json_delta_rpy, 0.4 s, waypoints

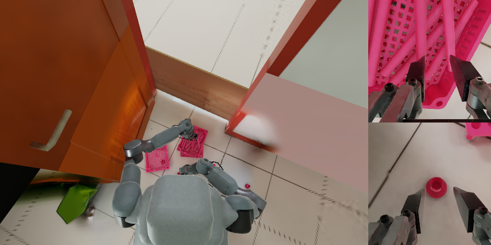R 201 24 59, -9 49 -87, 98 18 1, 36. L 452 -69 112, -2 -25 -97, 5 -97 25, 28. Camera 72 -5 1491, 36 2 -93, 5 -100 0

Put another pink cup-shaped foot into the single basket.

{"right": {"position": {"x": -4.1, "y": 11.9, "z": -26.4}, "rotation": {"roll": -0.5, "pitch": 0.4, "yaw": -0.4}, "grip": 0.37}, "left": {"position": {"x": -11.1, "y": 55.7, "z": -5.9}, "rotation": {"roll": 3.7, "pitch": 3.4, "yaw": -15.4}, "grip": 0.29}}
